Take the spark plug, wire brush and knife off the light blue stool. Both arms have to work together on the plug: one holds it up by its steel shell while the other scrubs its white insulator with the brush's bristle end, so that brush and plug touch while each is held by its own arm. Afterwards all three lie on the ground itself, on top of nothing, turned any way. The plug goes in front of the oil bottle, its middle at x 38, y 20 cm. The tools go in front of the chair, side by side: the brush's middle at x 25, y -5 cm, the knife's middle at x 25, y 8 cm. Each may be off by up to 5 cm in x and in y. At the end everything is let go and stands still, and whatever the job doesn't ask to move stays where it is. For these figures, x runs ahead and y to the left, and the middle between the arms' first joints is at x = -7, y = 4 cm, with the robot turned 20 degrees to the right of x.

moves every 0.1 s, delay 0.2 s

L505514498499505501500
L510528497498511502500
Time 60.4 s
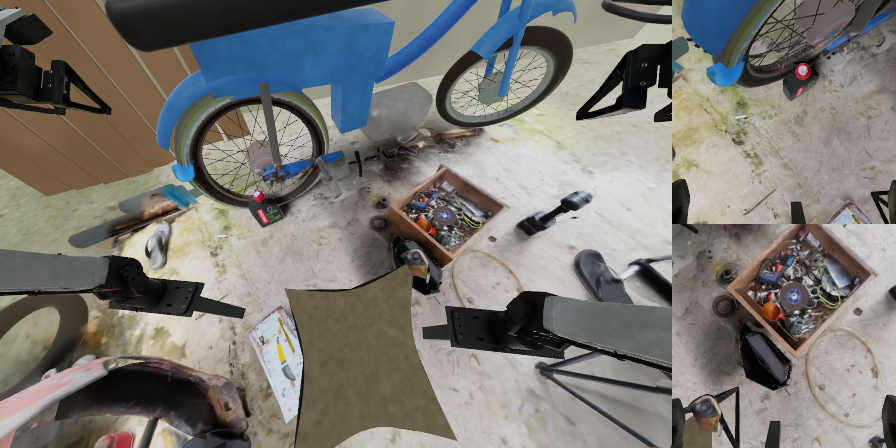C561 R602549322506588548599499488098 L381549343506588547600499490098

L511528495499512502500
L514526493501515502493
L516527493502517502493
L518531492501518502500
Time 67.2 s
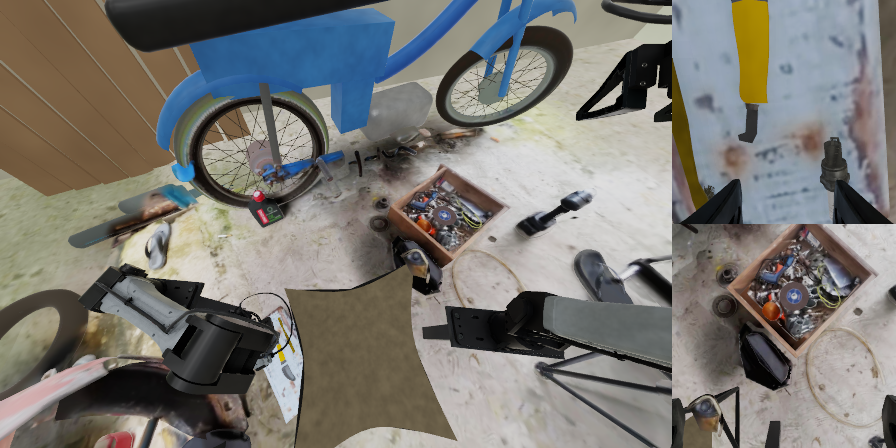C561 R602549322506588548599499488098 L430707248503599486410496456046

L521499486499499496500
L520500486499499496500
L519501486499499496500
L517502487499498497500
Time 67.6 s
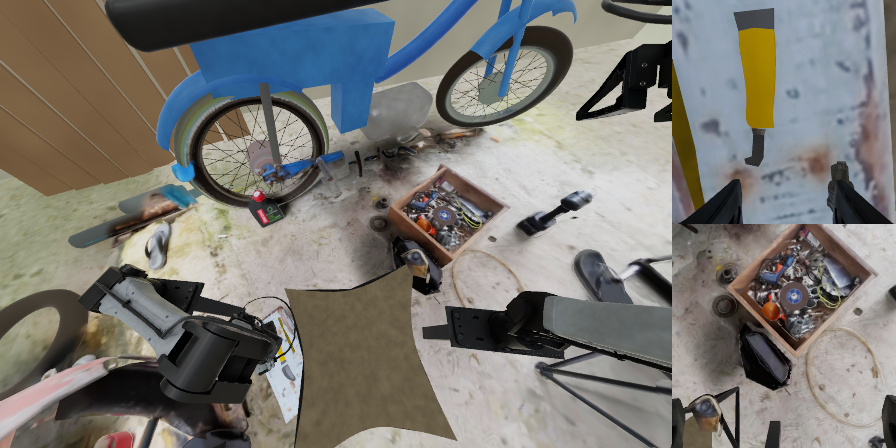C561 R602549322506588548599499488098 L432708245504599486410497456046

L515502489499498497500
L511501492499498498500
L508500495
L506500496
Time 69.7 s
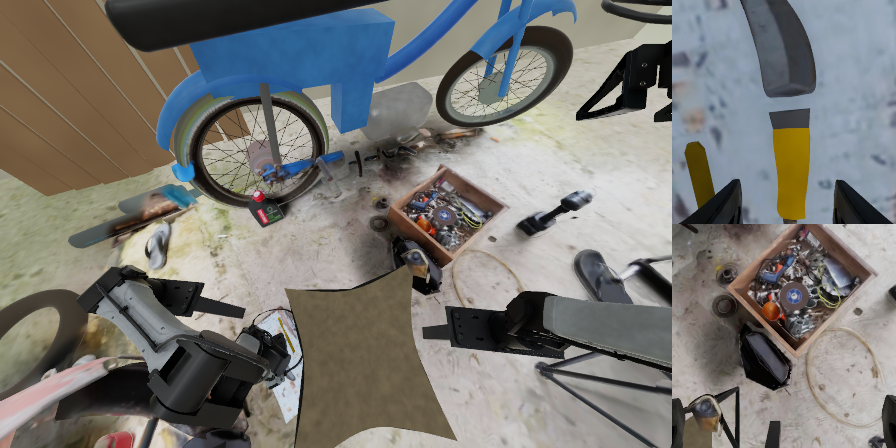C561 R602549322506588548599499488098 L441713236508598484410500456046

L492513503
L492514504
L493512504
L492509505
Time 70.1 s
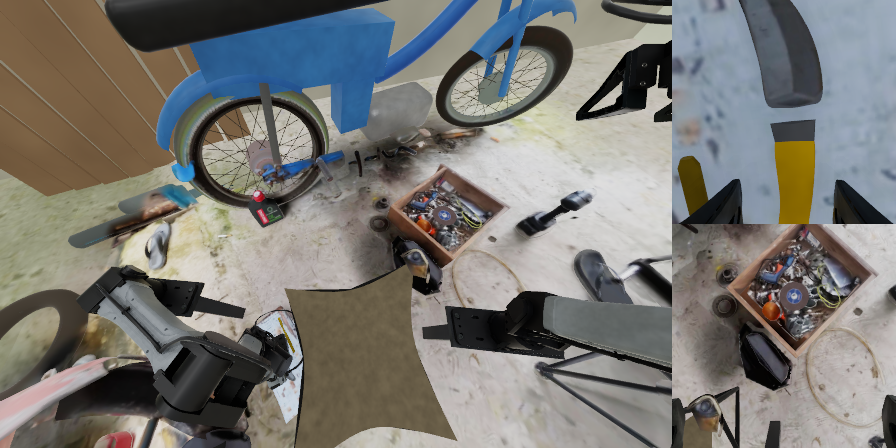C561 R602549322506588548599499488098 L441716236508598484410500456046

L492507505
L492506505
L492505505
L492505505
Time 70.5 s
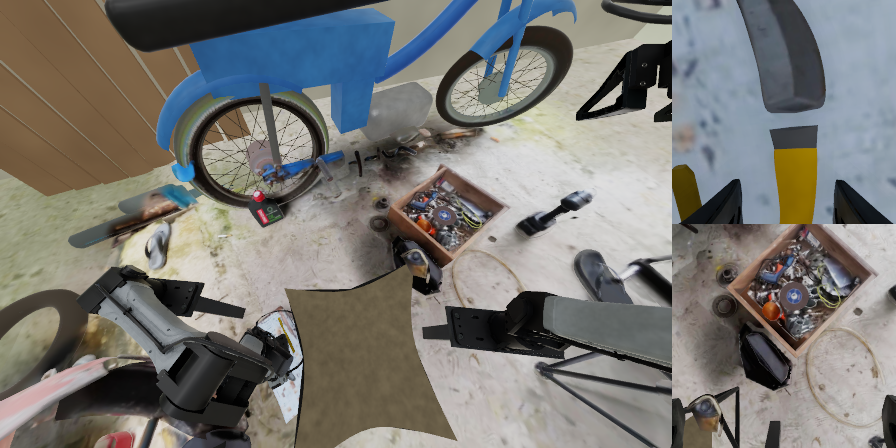C561 R602549322506588548599499488098 L441716236508598484410500456046

L493504504
L494503503
L495503503
L494503503
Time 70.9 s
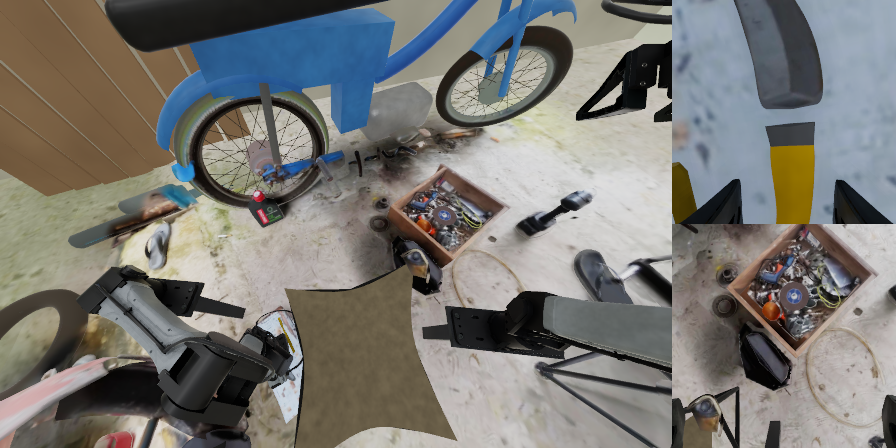C561 R602549322506588548599499488098 L441717236507599485410500456046

L495503503
L494503503
L494503503
L494503503
L494503503
L494503503
L494503503
L497502502501500501495
L500501500501500501495
L500501500501500501493
L500501500500500501493
L499501500500500501493
L499501500500500501493
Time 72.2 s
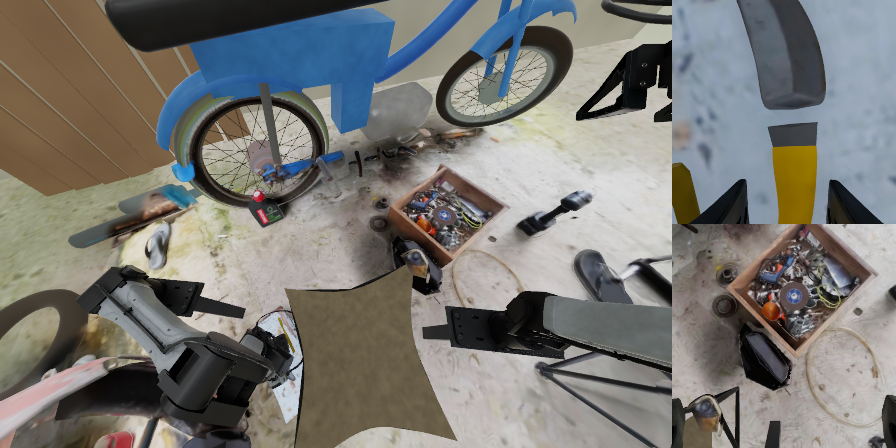C561 R602549322506588548599499488098 L441717236507599486410500456037

L498501500500500501493
L498501500499500501493
L498501500499500501494
L498501500
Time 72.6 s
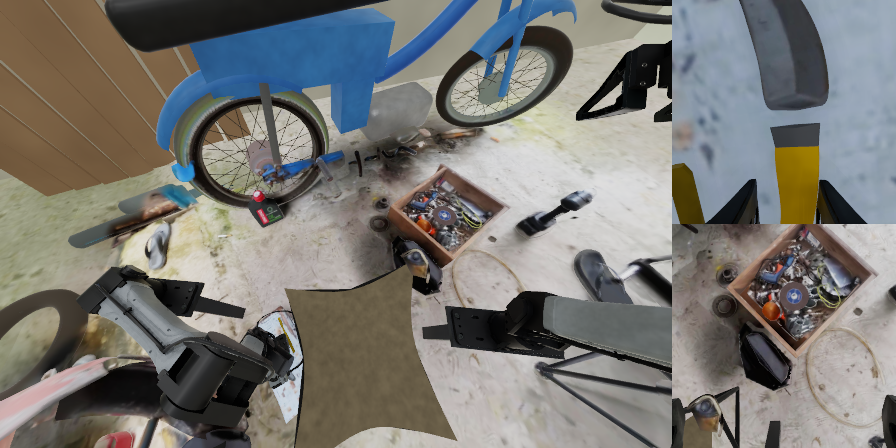C561 R602549322506588548599499488098 L441717236507599486410500456028

L498501500
L498501499
L498501500
L498501500499500501495
L498501499499501501495
L497501499499501501493
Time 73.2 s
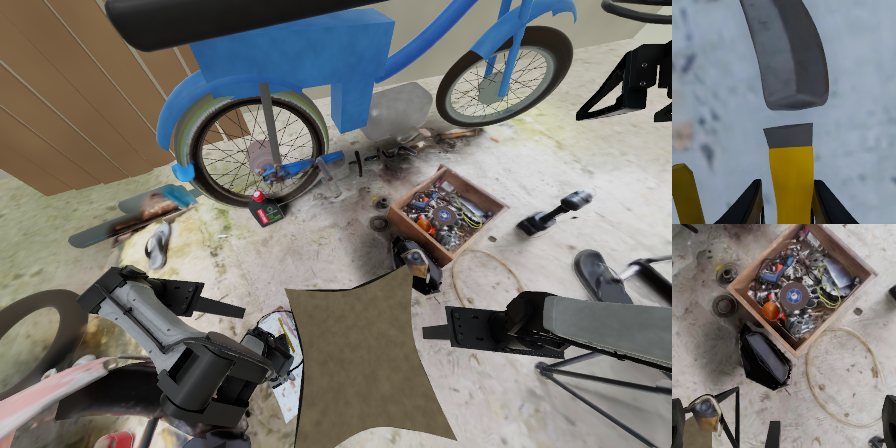C561 R602549322506588548599499488098 L441717236507599486410500456024

L497501499499501501493
L497501500500501501494
L497501500500501501495
L497501500500501501495
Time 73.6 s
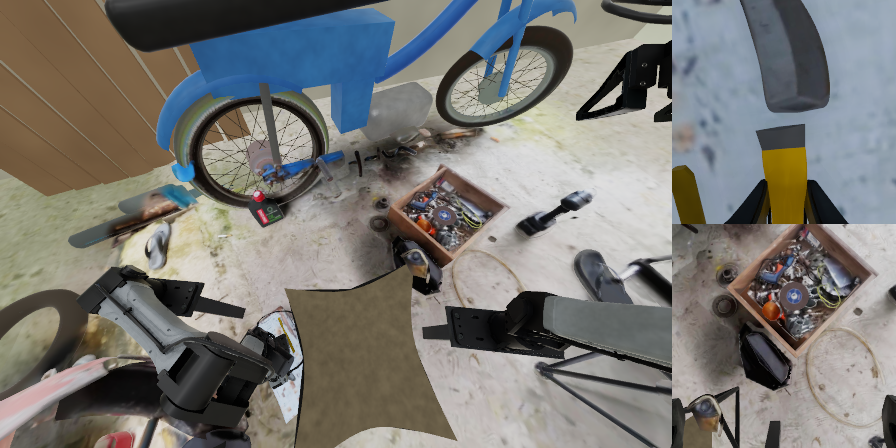C561 R602549322506588548599499488098 L442717236507599486410500456019

L497501500500500501506
L497501500
L497501500
L497501500
L497501500
L500494499
L502487497
L499473502
L499459506
L498460515498499497500
L498470522498498496500
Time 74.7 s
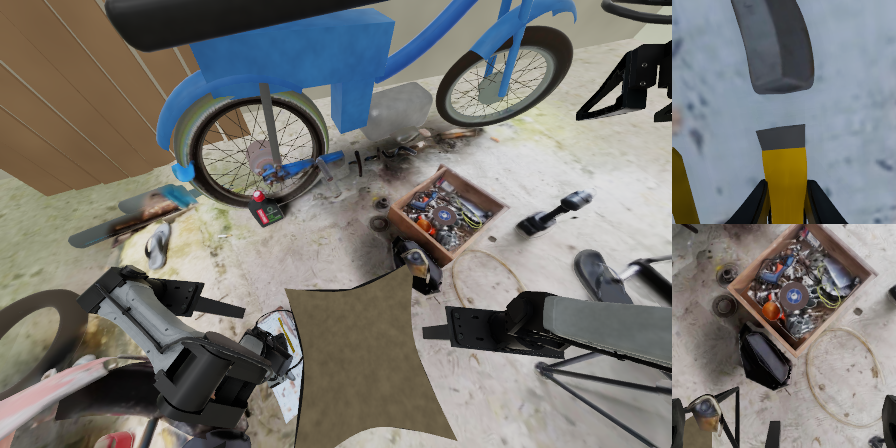C561 R602549322506588548599499488098 L437713238502599488410497456019

L494479531498497496500
L488484535499498498500
L488486535499499498500
L487489535500500497500
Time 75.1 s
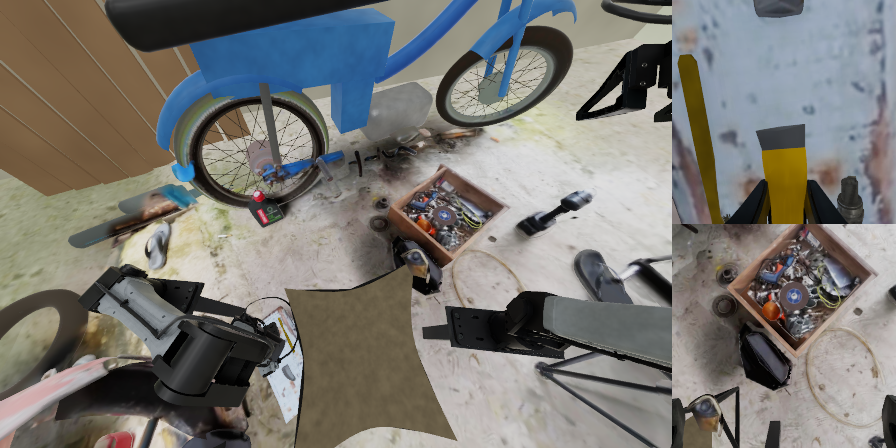C561 R602549322506588548599499488098 L433706248505599486413497450019

L488492526
L481495528501502500500
L478495532500501501500
L476495539500500501500
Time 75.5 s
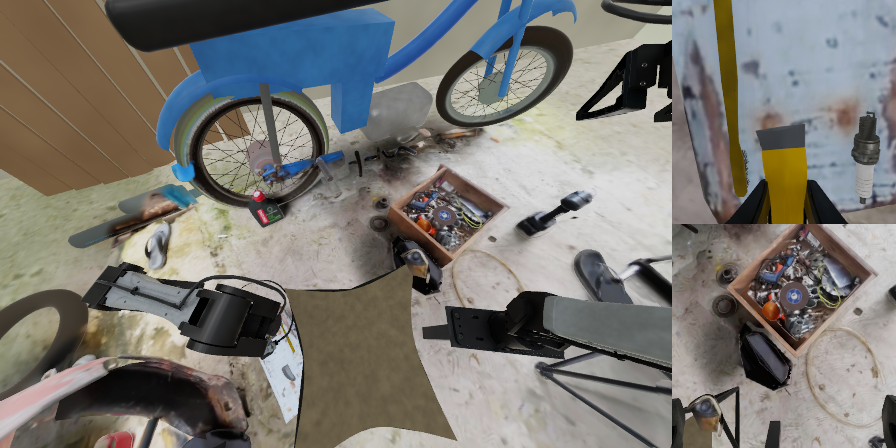C561 R602549322506588548599499488098 L430704257508599485415499447019

L480495528
L484496527500503500500
L488496531500502499500
L487496539500500499500
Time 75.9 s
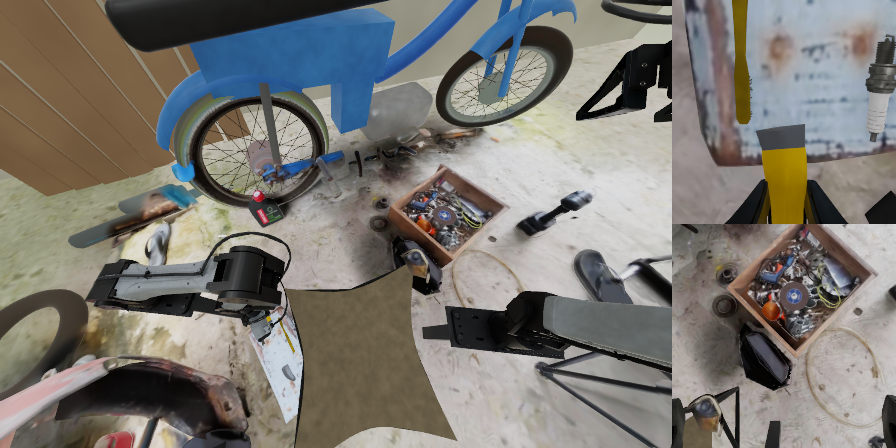C561 R602549322506588548599499488098 L425704268507599485418498443019

L488496528
L494497526500503500500
L501499530500502499500
L511500542501499497500
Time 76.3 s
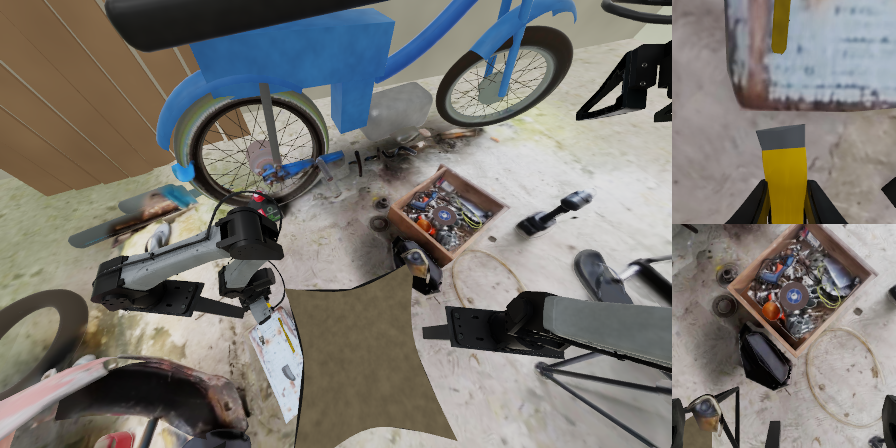C561 R602549322506588548599499488098 L421704278507599485422496438019

L519499537503500494500
L528498538504501493500
L531499540503499494500
L536499547504496494500
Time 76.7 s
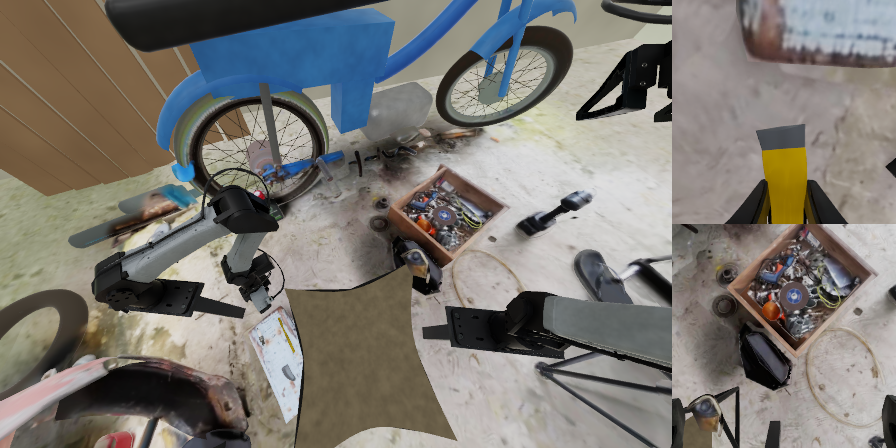C561 R602549322506588548599499488098 L421706287506598483425493434019

L532497540505497494500
L533496539504497495500
L532498539503495496500
L537499547504493495500
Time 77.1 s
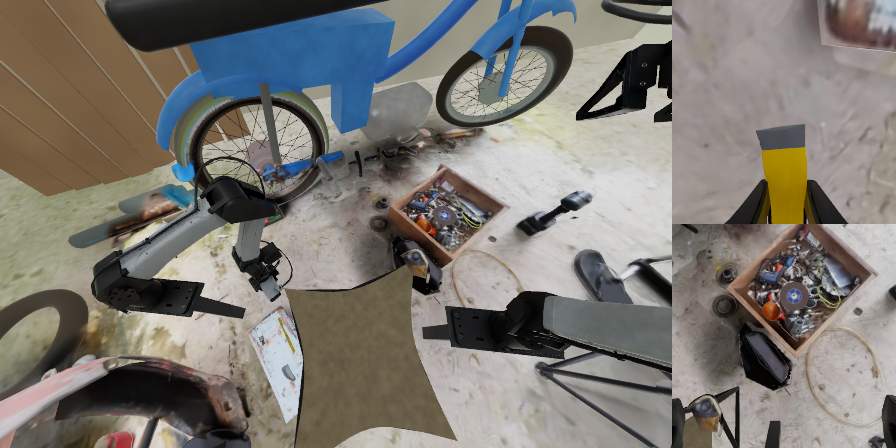C561 R602549322506588548599499488098 L427709296507598483429493430019

L532496540505495495500
L530496539504494496500
L531497540503492497500
L533499545503490497500
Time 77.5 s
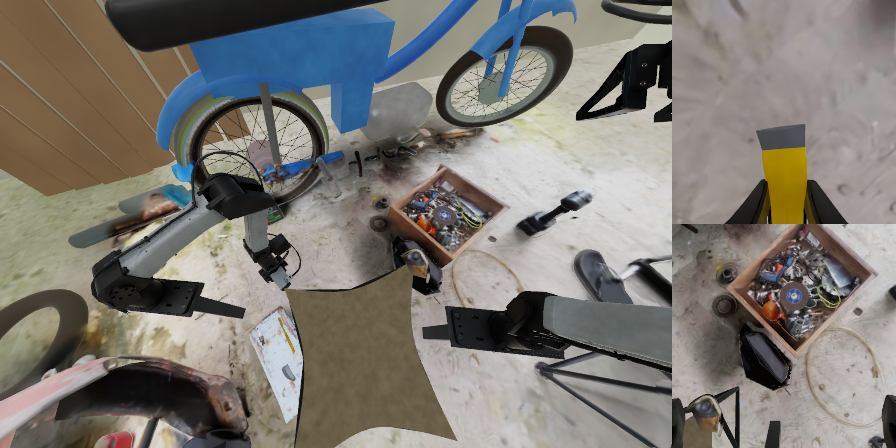C561 R602549322506588548599499488098 L434711306508598484432494427019

L528498538504492496500
L523501534503492497500
L519504531500491500500
L523507538501490499500
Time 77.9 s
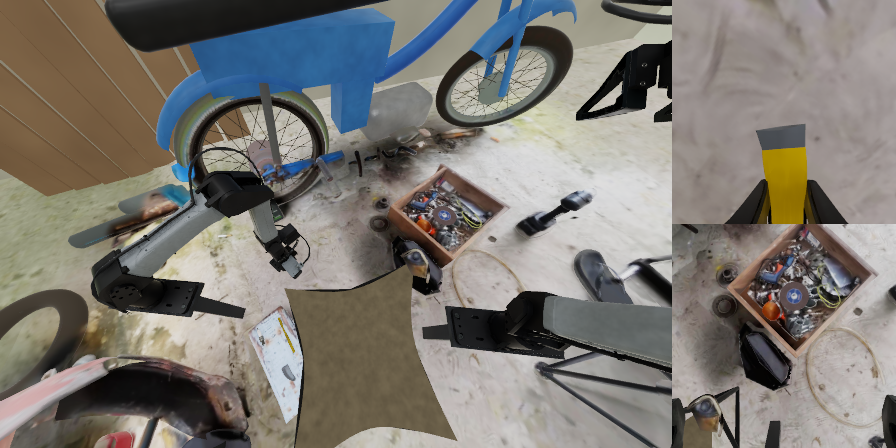C561 R602549322506588548599499488098 L443712317512599487437497422019

L519505531502491498500
L516511527501492499500
L513520524500492500500
L514525527500492500500
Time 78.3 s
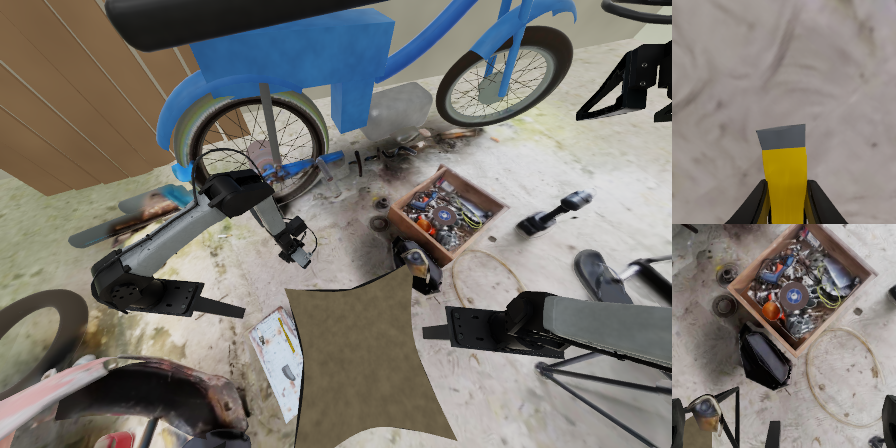C561 R602549322506588548599499488098 L450715327513599489443498418019

L511517522501493500500
L507516516501495499500
L504516511501497499500
L501518508
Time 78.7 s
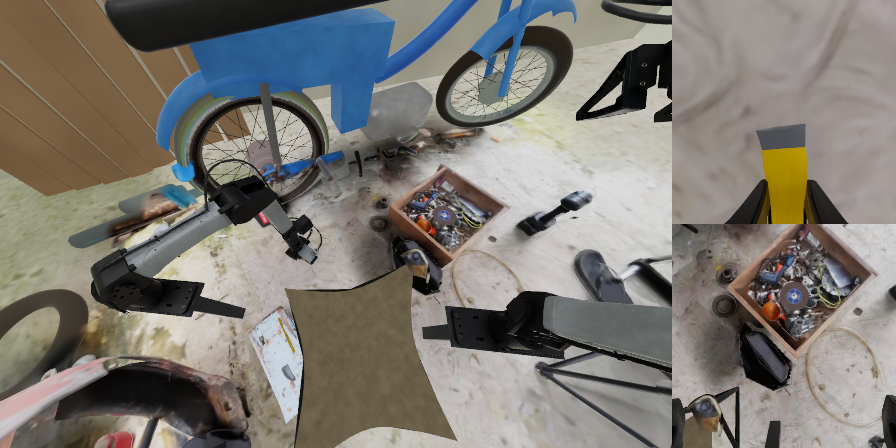C561 R602549322506588548599499488098 L454723332513599489448497415019

L498516505
L500512506
L501508508
L502506509
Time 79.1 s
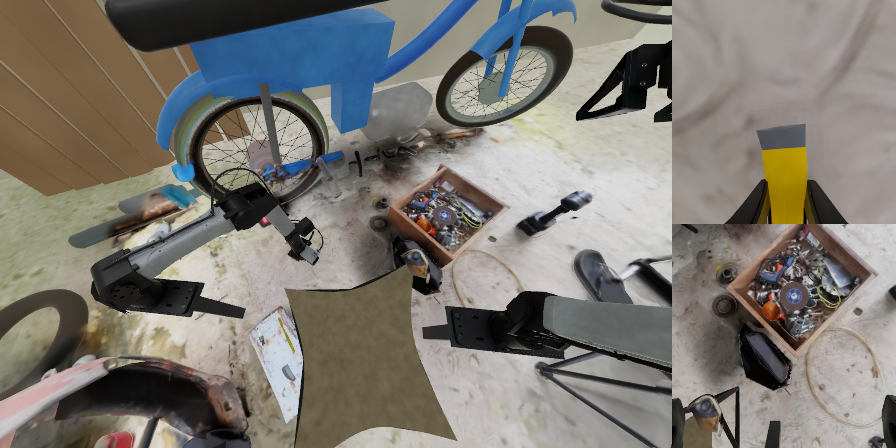C561 R602549322506588548599499488098 L454729332513599488448497415019

L502506508
L501507506
L500508506
L500505505
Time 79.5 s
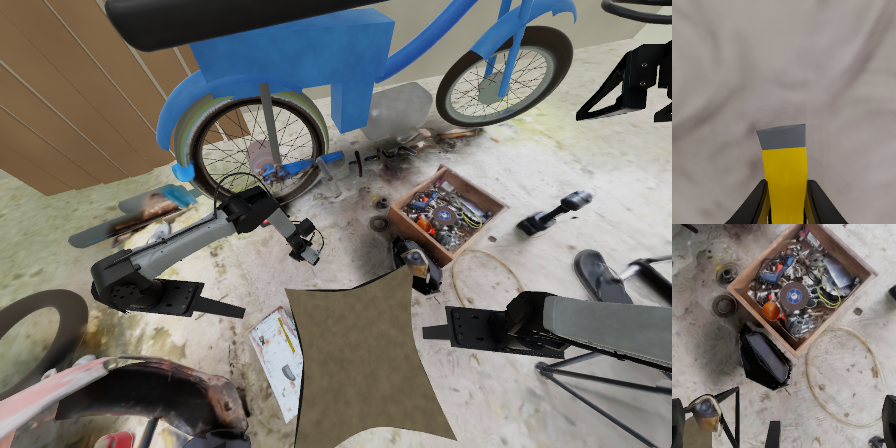C561 R602549322506588548599499488098 L455732333513599489448497415019

L500501506
L501499506
L501499506
L501499506
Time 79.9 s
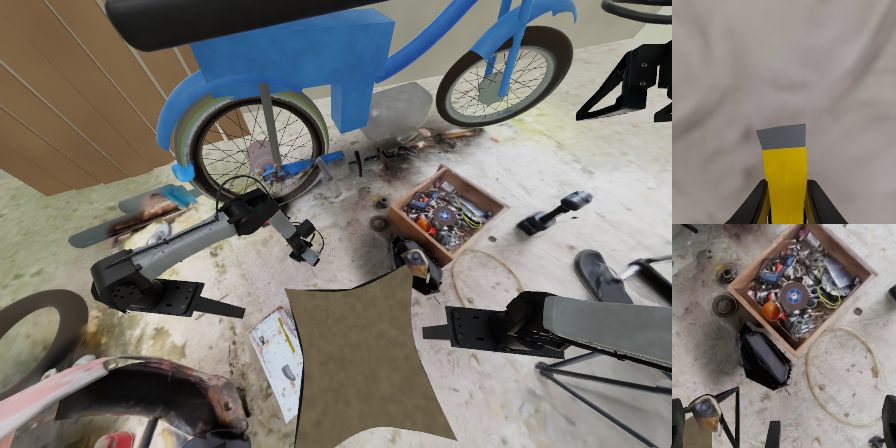C561 R602549322506588548599499488098 L455733333513599489448497415019

L500499506
L500499506
L500499504
L501499503
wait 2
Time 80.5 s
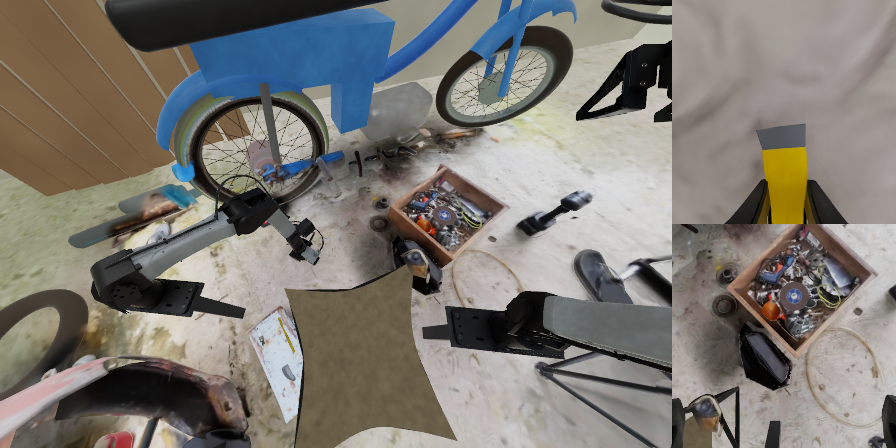C561 R602549322506588548599499488098 L454733334513599489449498414019

L501499501501500500540
L501500501501500500540
L500500500500500500532
L500500500500500500512
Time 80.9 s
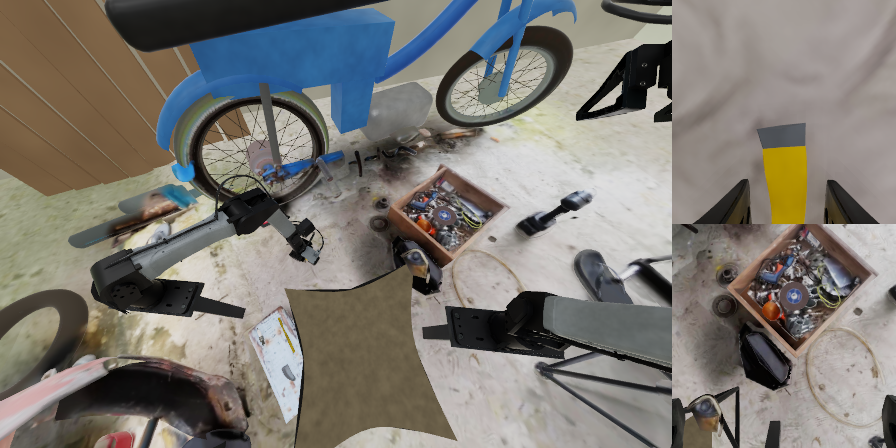C561 R602549322506588548599499488098 L454733334513599489450497414057

L500500500500500500506
hold
hold
hold
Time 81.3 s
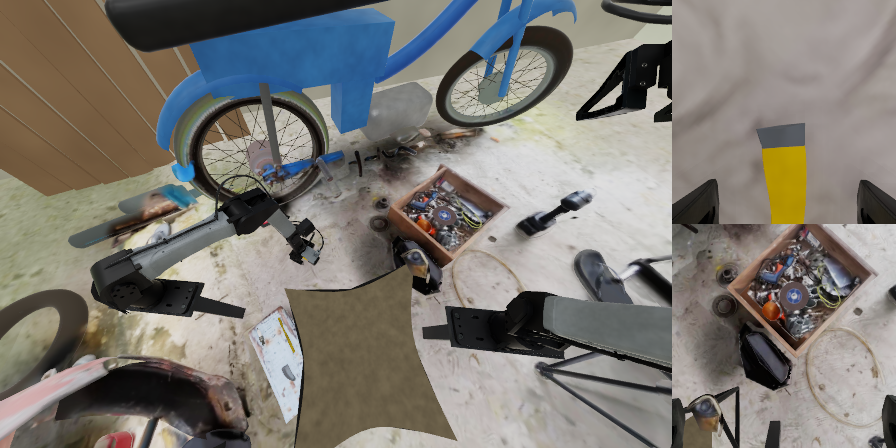C561 R602549322506588548599499488098 L454733334513599489450497414069

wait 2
L504494504
L508488507
L509468508
L510450509
L505434501501502496500
L503429495501504493500
L496445483498506491491
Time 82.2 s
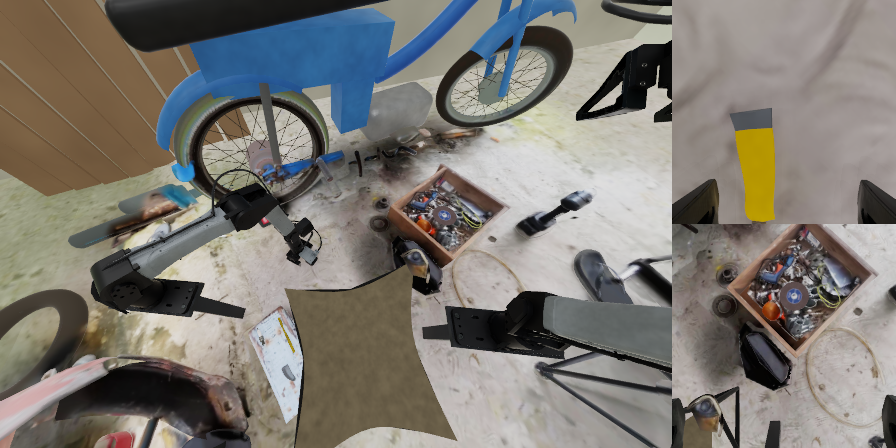C561 R602549322506588548599499488098 L452724331511598486450493414069

L489464472495508491491
L483477465493509491495
L488483473494508493500
L492481477495508491493
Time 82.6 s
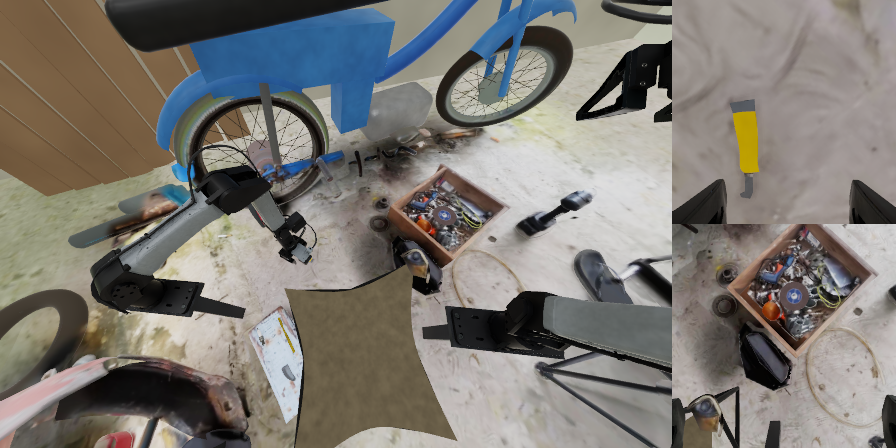C561 R602549322506588548599499488098 L447712323517597482446494416061

L496479479496509488493
L491478473495510488500
L495482479496509490500
L494483476495509490493
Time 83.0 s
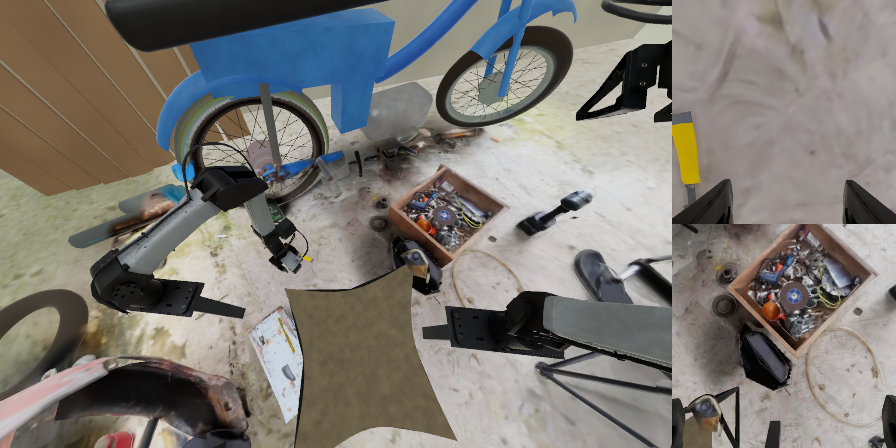C561 R602549322506588548599499488098 L442709314522594475441492419055

L494482474496509489493
L490481468494510488500
L493483475495508490500
L496485474495508489494
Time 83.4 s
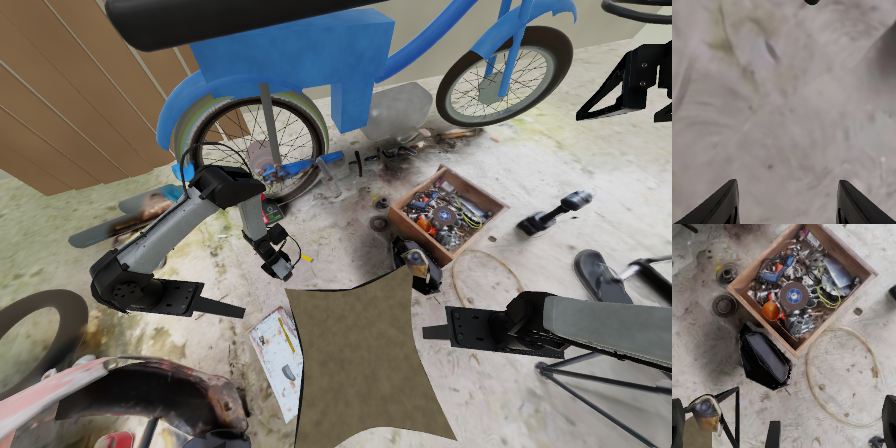C561 R602549322506588548599499488098 L436707304526591467436491424049

L497486469495509488494
L492487458493510489500
L492490463493509492500
L493493458492509493500
